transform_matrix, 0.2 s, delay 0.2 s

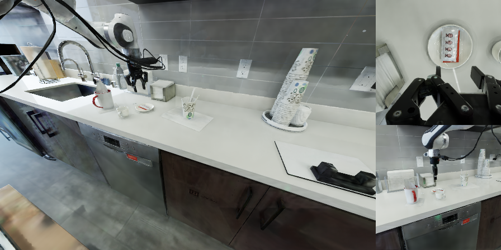R 739 120 133, 7 -2 -100, -96 26 -7, 56. Camera 162 -456 359, 78 32 -53, 40 -91 4
matrix: -0.262 -0.963 0.068 0.739 -0.965 0.261 -0.016 0.120 -0.002 -0.070 -0.998 0.133; gripper: 0.056

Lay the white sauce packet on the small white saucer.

matrix: -0.262 -0.964 0.038 0.729 -0.965 0.262 -0.011 0.121 0.001 -0.039 -0.999 0.134
